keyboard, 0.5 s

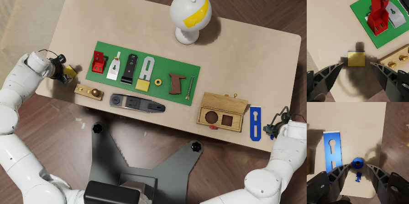R 539 1387 166, 3 98 21, 99 0 -14, 48. L -422 1367 427, 19 96 19, 69 0 -72, 69. Camera 1413, -1 98 21, 100 1 0

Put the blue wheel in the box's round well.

R> f8 w2 x1
